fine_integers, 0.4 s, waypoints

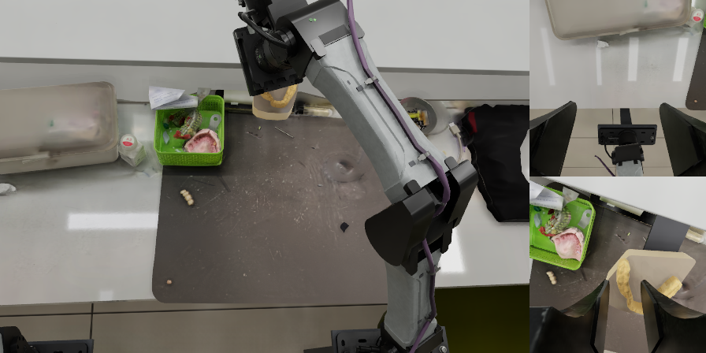R 425 -81 205, 46 13 -88, 30 -95 2, 33. L 275 350 323, 49 -1 -87, 0 -100 2, 87. Camera 0 0 853, 37 -11 -92, -4 -99 10
42485,-8128,20543,-29510,-4657,-7597,3258,27517,35036,32297,30238,62,7899,8700

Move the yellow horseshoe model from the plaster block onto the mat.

43210,-7777,20889,-28933,-4612,-8520,3228,27513,35034,32300,30238,61,7899,8700
